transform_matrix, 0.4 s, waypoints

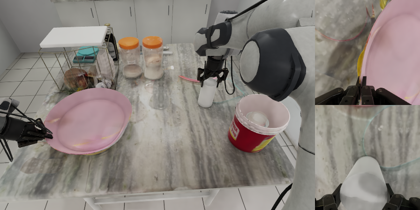R 714 -244 125, 0 0 -100, 0 -100 0, 73. L 402 454 113, 34 -41 -84, 51 -67 54, 4. Camera -4 0 717, 70 2 -72, 2 -100 -1
right matrix: 1.000 -0.001 0.001 0.714 -0.001 -1.000 -0.001 -0.244 0.001 0.001 -1.000 0.125; gripper: 0.073
left matrix: 0.788 0.512 0.343 0.402 0.616 -0.671 -0.413 0.454 0.018 0.537 -0.844 0.113; gripper: 0.004

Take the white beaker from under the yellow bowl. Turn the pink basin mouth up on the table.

right matrix: 1.000 0.000 -0.003 0.711 0.000 -1.000 -0.001 -0.243 -0.003 0.001 -1.000 0.196; gripper: 0.033
left matrix: 0.785 0.515 0.343 0.407 0.619 -0.667 -0.414 0.426 0.015 0.538 -0.843 0.167; gripper: 0.000
